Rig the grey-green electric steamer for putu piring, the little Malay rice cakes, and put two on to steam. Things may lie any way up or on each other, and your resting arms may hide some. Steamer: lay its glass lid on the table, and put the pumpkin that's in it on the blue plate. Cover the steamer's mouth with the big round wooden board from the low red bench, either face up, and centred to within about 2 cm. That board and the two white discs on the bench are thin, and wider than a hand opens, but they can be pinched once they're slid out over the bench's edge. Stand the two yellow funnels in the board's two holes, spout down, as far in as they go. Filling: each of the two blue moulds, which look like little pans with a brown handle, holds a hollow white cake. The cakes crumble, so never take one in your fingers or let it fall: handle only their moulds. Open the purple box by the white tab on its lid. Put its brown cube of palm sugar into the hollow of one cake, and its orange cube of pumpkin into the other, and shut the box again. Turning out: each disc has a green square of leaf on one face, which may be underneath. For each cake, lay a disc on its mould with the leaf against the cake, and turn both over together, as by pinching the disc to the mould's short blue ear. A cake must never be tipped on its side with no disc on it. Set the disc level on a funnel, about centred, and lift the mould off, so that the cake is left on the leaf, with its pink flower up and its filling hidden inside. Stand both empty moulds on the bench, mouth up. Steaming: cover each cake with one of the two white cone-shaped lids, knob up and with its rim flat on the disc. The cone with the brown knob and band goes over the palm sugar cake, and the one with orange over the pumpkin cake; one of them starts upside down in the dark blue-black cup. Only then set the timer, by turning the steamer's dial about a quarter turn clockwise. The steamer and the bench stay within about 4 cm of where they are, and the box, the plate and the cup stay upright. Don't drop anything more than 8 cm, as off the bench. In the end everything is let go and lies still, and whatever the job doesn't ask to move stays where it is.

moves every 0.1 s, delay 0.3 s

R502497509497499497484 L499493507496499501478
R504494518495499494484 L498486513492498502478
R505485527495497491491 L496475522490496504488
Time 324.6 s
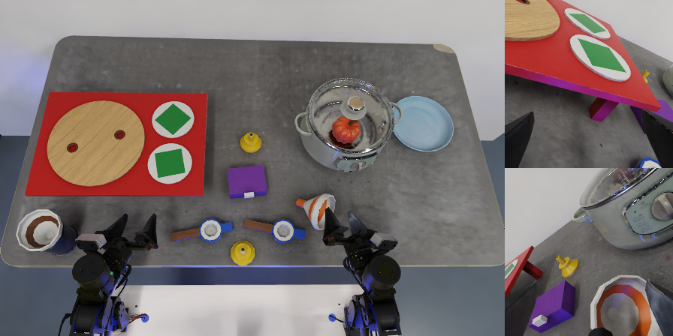C567 R560713313472520594576565509089 L438719311529528592587452487088

R506481532495497489500 L495473527488495505500
R506482534494496488500 L493478531486495506500
R507485534493496488500 L493483531484495507500
R507487533492496487500 L492490532483496508500
R507490532490496487500 L492494532483496508500
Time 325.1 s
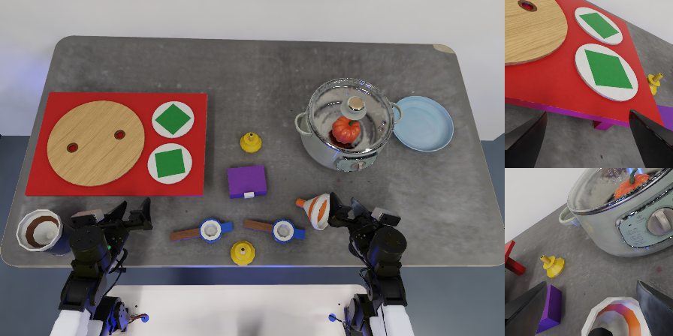C567 R563709325474537589583555502073 L436710321522547585589455502067

R508491531490497487500 L492499533482496508500
R509492531489498487500 L491501533483496509500
R509492531489498488500 L491506532483497509500
R509492531489497488500 L492509532483498508500
R509493530489497487500 L492510532483498508500
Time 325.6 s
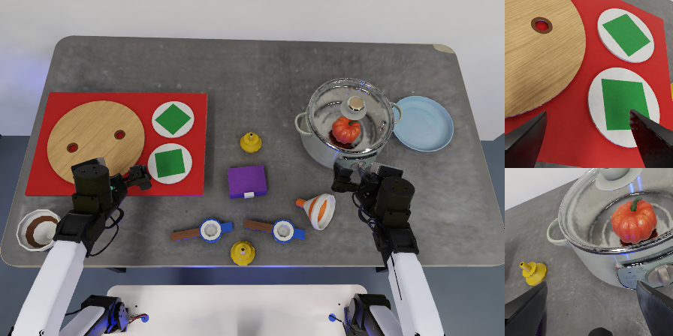C567 R566702341478554581592539499073 L433706339510571569593469519067

R509493530488497487500 L491510531484498508500
R509493530488497487500 L491511530483498509500
R509494528489497488500 L491511529483498509500
R506500516492498492500 L493509516488498506500
R505500513493499493500 L495508510490499505500
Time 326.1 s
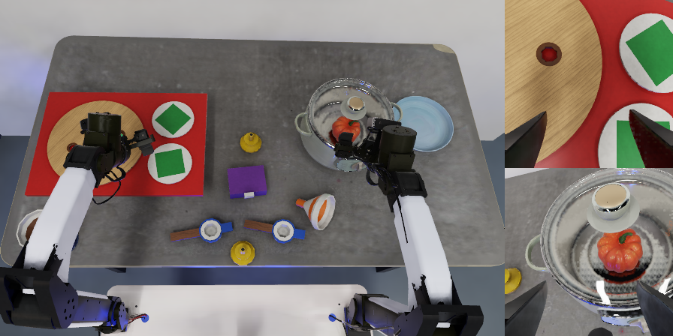C567 R570695357487570571598521498073 L429708356499587549595485528067

R505497516493499493500 L495506511491499504500
R505497517493499493500 L495508512492499504500
R504501511494499495500 L496508507493499504500
R503502509494498496500 L497506503495499503500
R503501509495498496500 L498505500497500502500
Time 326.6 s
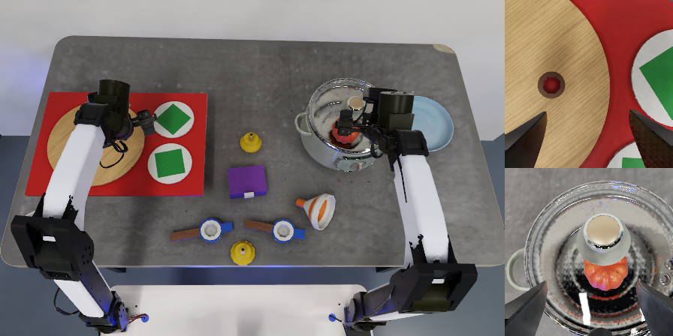C567 R572692367494578563600509498073 L427711365492593536595496532067

R503501508496499496500 L499504499
R503502507496499496500 L500504499
R502502507497499497500 L499504499
R502502507497499497500 L500504499
R502502506497500497500 L500503499
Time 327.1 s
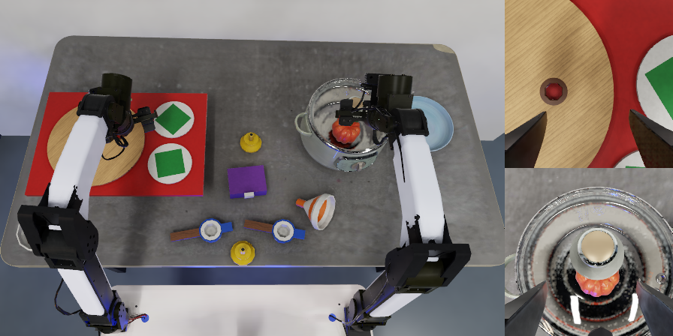C567 R574691371498581558600503499073 L427711366490594534595498533067

R501503504497500498500
R501504502
R501505501
R500504501
R500504501
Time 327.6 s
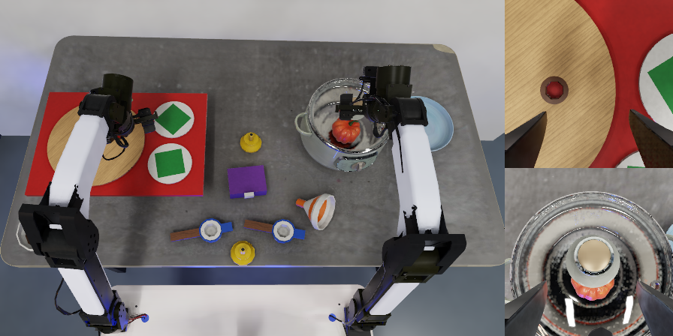C567 R574690373500583556600501500073 L426712366490594532595499532067

R500504501
R500503501
R500502501
hold
hold
hold
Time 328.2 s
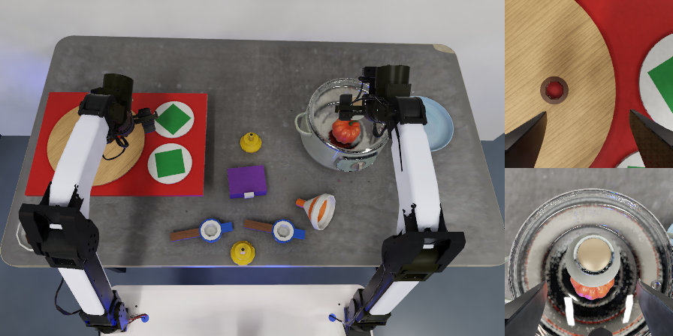C567 R574691373500583555600500500073 L426712366490594532595499532067

R501507507
R502515513
R502518516
R502516515
R502513513
R502511511
R501507507
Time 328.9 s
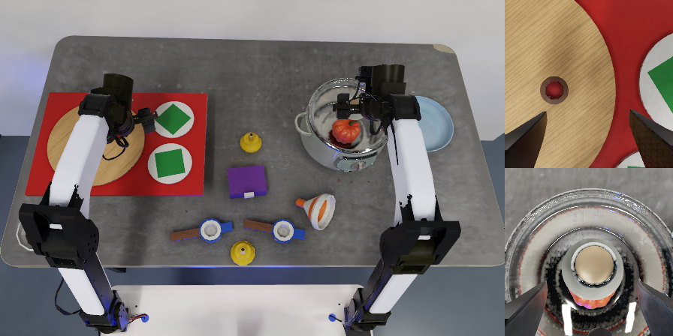C567 R574697377500584555600500500073 L426712366490594532595499532067

R501505506
R501506506
R501507506
R500506506
R500506505
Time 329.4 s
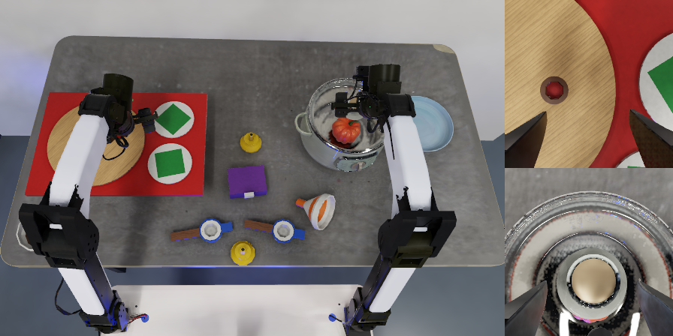C567 R575701381500584555600500500073 L426712366490594532595499532067

R501506505
R500504503501500500460
R500502502501500500460
R500500501501500501472
R500499501501500501486
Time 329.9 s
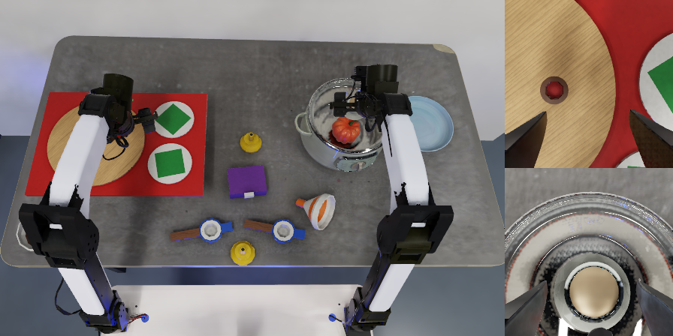C567 R575704383500584555600500500059 L426712366490594532595499532067

R499499501501499501486
R499499501500499501485
hold
hold
hold
hold
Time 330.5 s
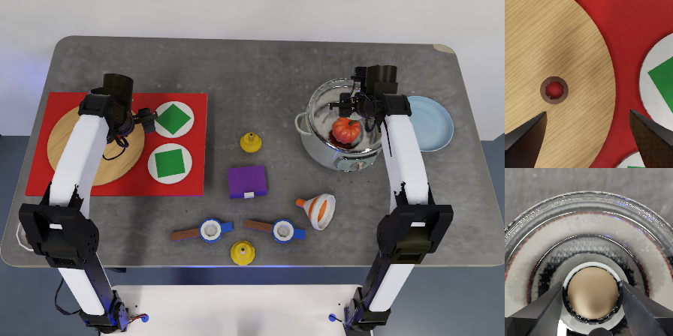C567 R575704383501584555600499500046 L426712366490594532595499532067

R499486499
R499472498501501501490
R501468487501504500490
R505465480504507499490
R507470473504509498490
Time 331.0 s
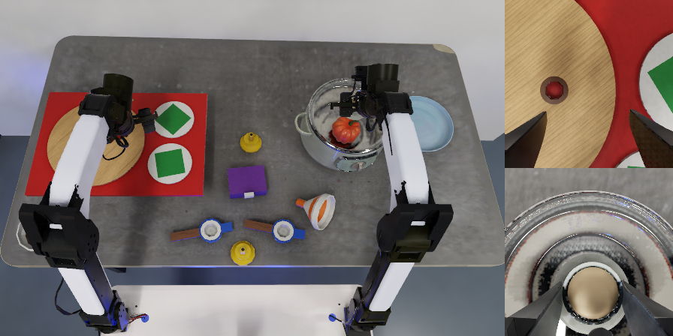C567 R575702381499586552600501501046 L426712366490594532595499532067

R509475470504510498490
R511480469503510498490
R512482470503510498490
R516482471504511497490
R520484471504512497490
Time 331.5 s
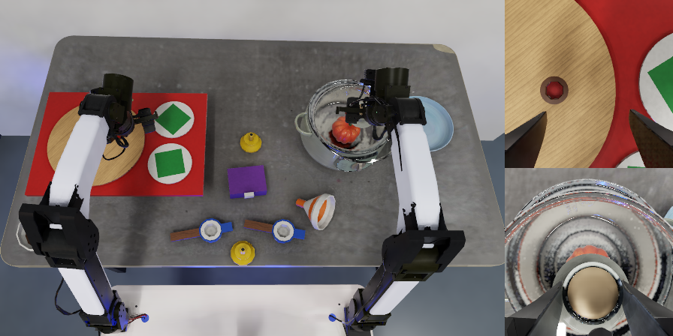C567 R576693367503586551600502491046 L426712366490594532595499532067

R524486472504512497490
R526488473504511497490
R528489474504511497490
R529490475504511497490
R529491475504511496490
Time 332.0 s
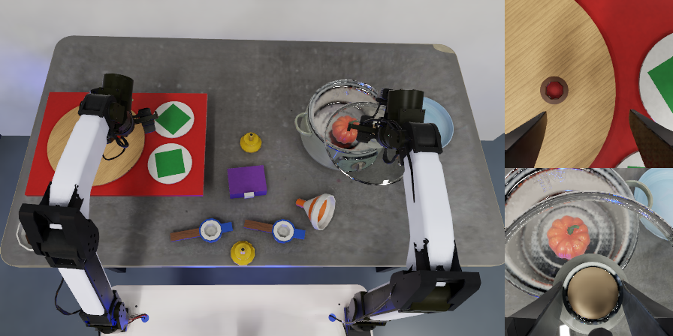C567 R583690352510586550597502477046 L426712366490594532595499532067

R528491475503510496490
R528491475503510496490
R529492475503510496490
R529496475503510497490
R529499476503510497490
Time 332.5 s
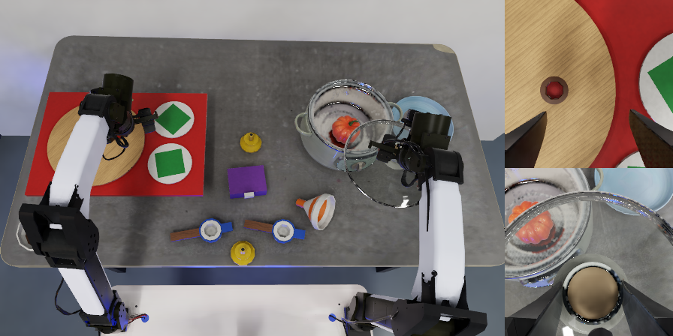C567 R594690339518586548593501463046 L426712366490594532595499532067

R528504480503511496490
R527508485504511496490
R527514491504512495490
R526517495504512495490
R523520501505512495490
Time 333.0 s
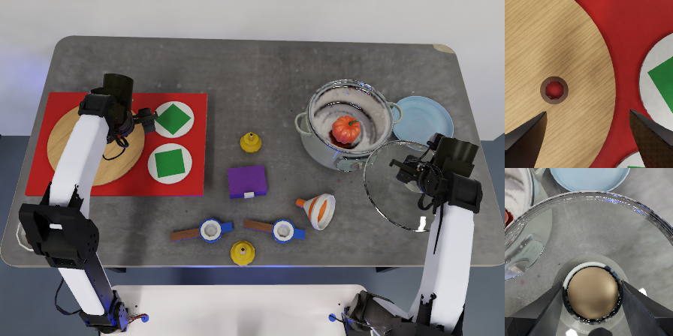C567 R606695326525587543586501449046 L426712366490594532595499532067

R521521504505512495490
R520521508505511494490
R519521510504511494490
R519521511504511494490
R518521511505511494490
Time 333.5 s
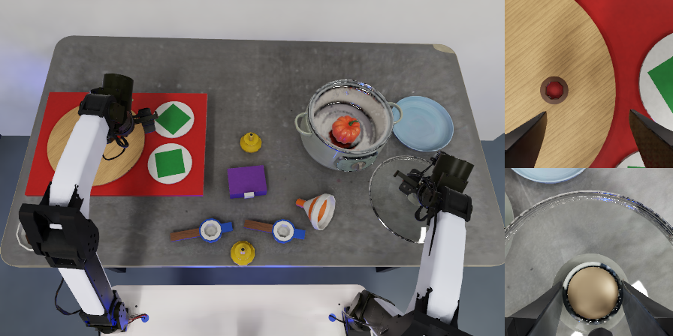C567 R612711324531587539578501437046 L426712366490594532595499532067

R518522510505511494490
R518519510504510494490
R516508509504508494490
R513504507504506494490
R512504506504505493490
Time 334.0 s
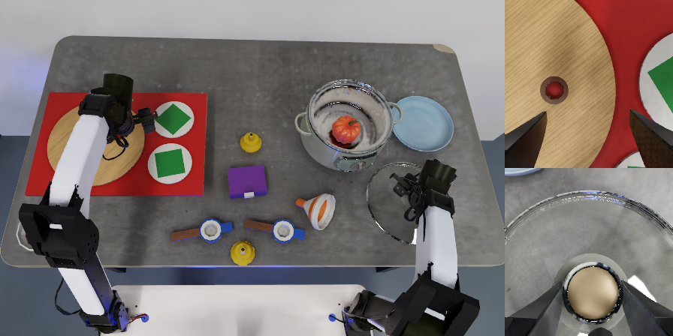C567 R616727327535587534569500428046 L426712366490594532595499532067

R511506505503505494490
R511503504503505494490
R511497504503504494490
R510495504503503494490
R510496504503503494490
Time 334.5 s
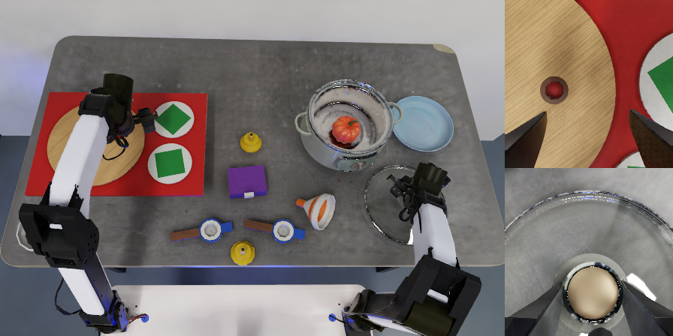C567 R617734328537587533566501425046 L426712366490594532595499532067

R510498503503503494490
R509499503502503494490
R508500502502503495490
R507499501502502496490
R505497501501502497521
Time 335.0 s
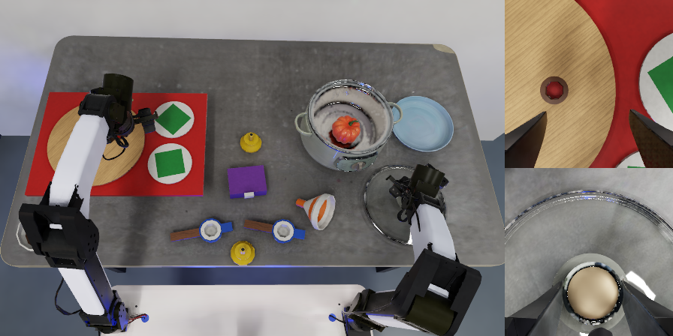C567 R618736329539586534565501424046 L426712366490594532595499532067

R504497501501502498521
R503497500501502498515
R502500497
R502500496
R502500496
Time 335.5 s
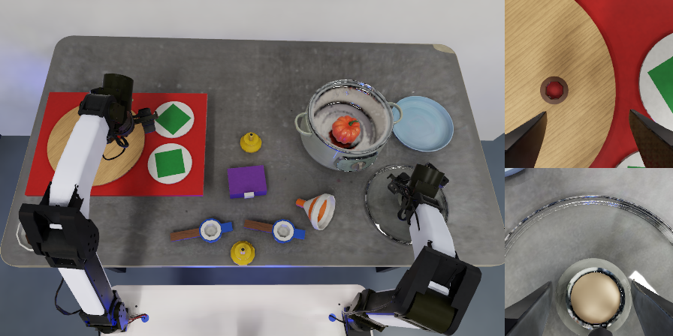C567 R619736330541584536565501424065 L426712366490594532595499532067

R501500497
R501501498
hold
hold
hold
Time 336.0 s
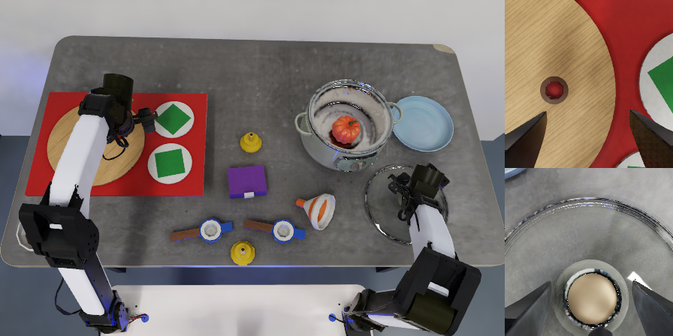C567 R620735330543583535564500423066 L426712366490594532595499532067

hold
R496486497
R492471495
R487456503497494501523
R483452509494488502523
R478453513492483504512
R475456515491480505500
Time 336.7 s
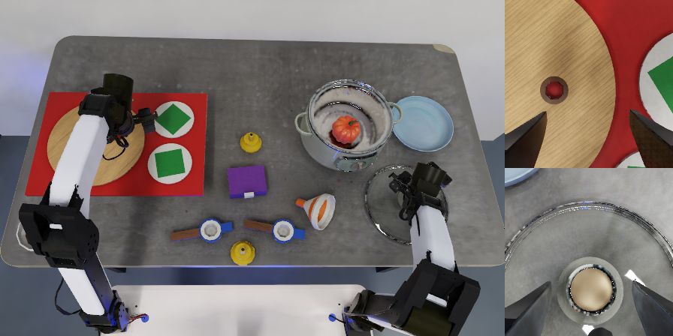C567 R618725330542583536565500424076 L426712366490594532595499532067

R476466516491482505500
R476476515491483504500
R475485517492484504500
R474488520493485504500
R474494522494485504500
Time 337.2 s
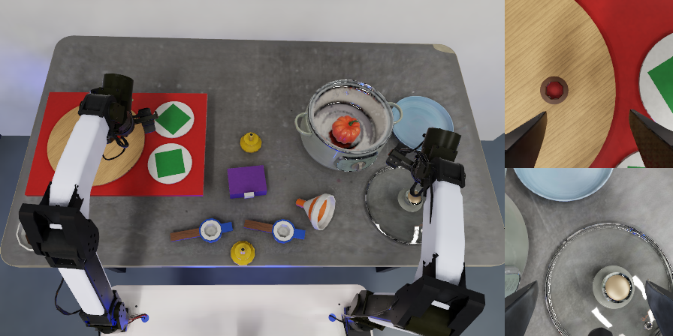C567 R609705338529589535582496443088 L426712366490594532595499532067

R473499523494485504500
R473503524494486504500
R473504524495487503500
R473505523495487503500
R473505524495487503500
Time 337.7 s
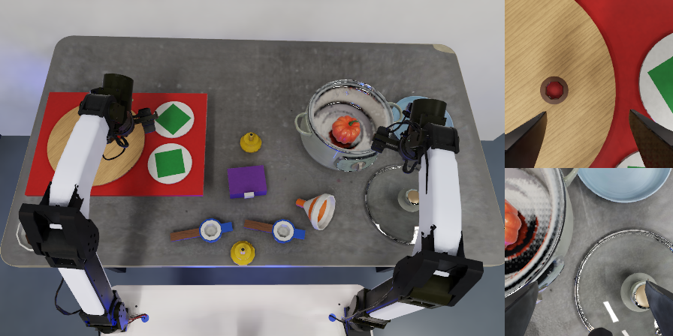C567 R597702350517593531593495464088 L426712366490594532595499532067

R473506524495487504500
R474506522495488504500
R483504513496492503500
R485504511497493502500
R485503512497492502500
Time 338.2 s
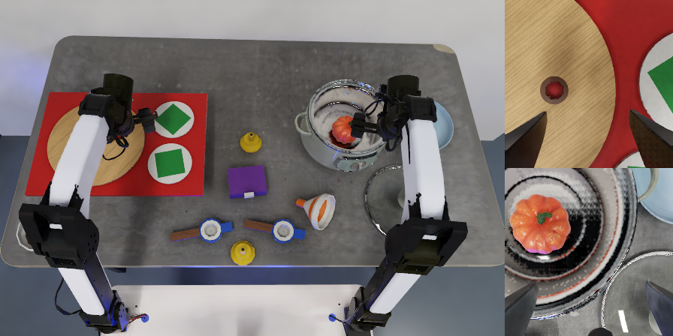C567 R585705362508596527598497482088 L426712366490594532595499532067

R484504513497492503500
R487504509497494503500
R489503507497495502500
R490502506498495502500
R491503504498495502500
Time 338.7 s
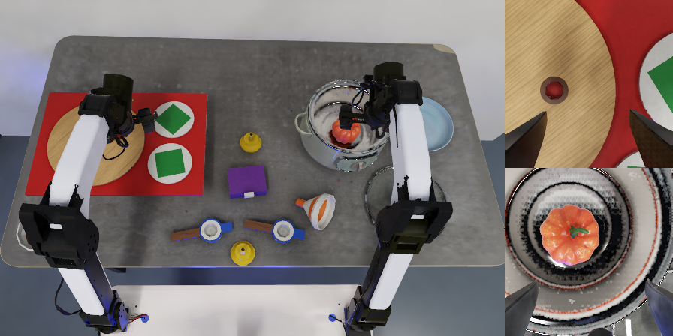C567 R580706368504597523600498491088 L426712366490594532595499532067

R492503504498496502500
R492503505498496502500
R491503505498496502500
R492502504498497502500
R494502502499498502500
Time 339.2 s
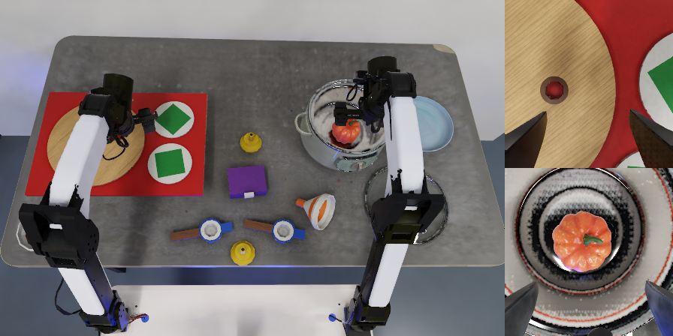C567 R577707371502598521600499496088 L426712366490594532595499532067

R497502499
R497502500
R497500501
R497499501
R498500501
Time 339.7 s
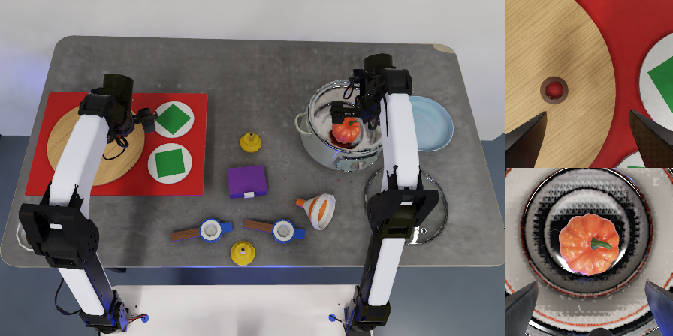C567 R576708371501598520600499498088 L426712366490594532595499532067

hold
hold
hold
hold
R501507503
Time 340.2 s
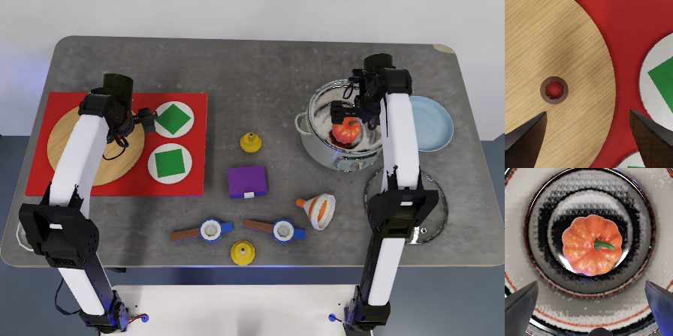C567 R575707371500598520600500499088 L426712366490594532595499532067

R501514506499500500500
R502523510498500500500
R503529512497500500500
R503529511
R503525509
R502518507499500500500
R502517505
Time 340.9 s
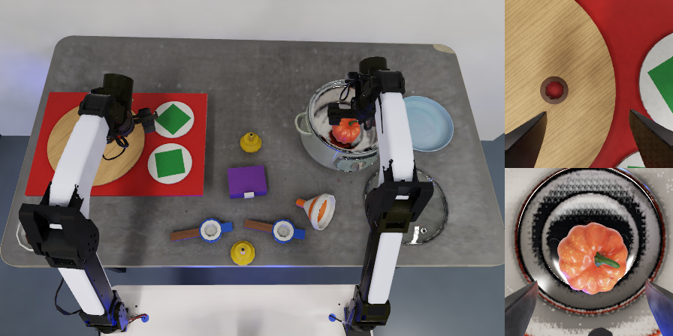C567 R575718375500599517600500499088 L426712366490594532595499532067

R501515502
R501513502
R501509502
R501508502
R501509501
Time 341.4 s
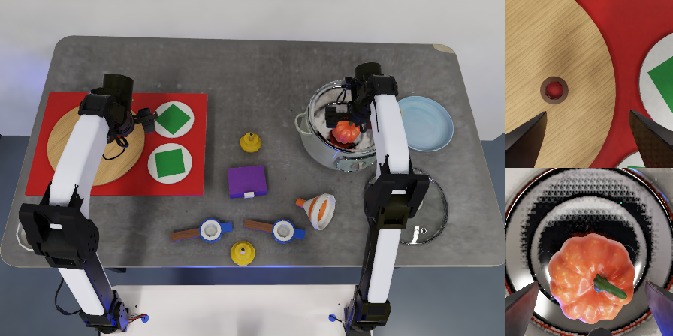C567 R576725377500599516600500500088 L426712366490594532595499532067

R501511500
R501511501
R501509501
R501506501500500500472
R501504500500500500472
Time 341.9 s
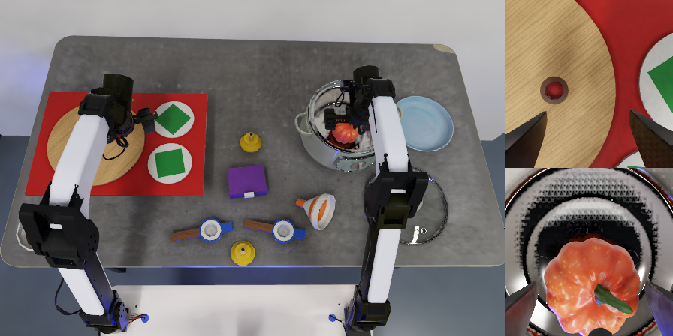C567 R576728378500599517600500500088 L426712366490594532595499532067

R501503500500500500485
R501503500500500500486
R501502500499500500487
R501503500499500500487
R501503499
